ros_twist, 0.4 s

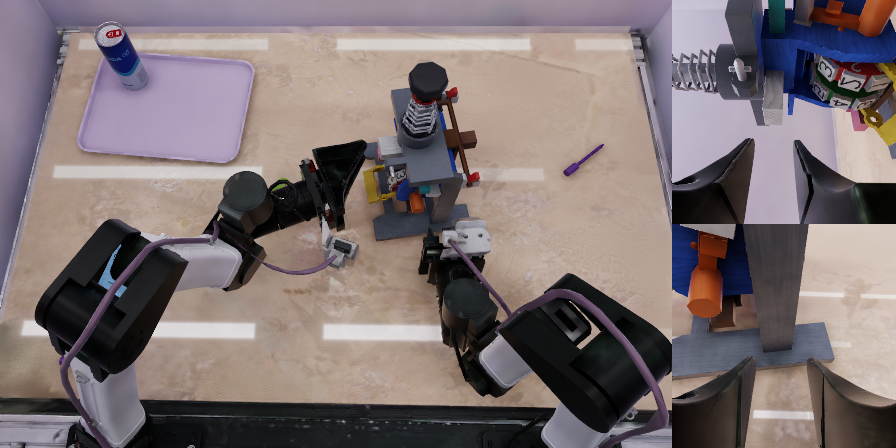R 331 -162 48, 99 3 -17, 4 -100 3, 41. L 405 -21 160, 38 -93 1, 0 -1 -100, 30. Camera 1 -10 907, 37 3 -93, 2 -100 -2

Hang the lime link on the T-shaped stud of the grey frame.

right_twist: {linear: {x: -0.001, y: 0.001, z: 0.001}, angular: {x: 0.01, y: 0.00, z: -0.01}}
right_gripper: {position: 0.042}
left_twist: {linear: {x: 0.000, y: 0.000, z: 0.000}, angular: {x: 0.00, y: 0.00, z: 0.00}}
left_gripper: {position: 0.029}
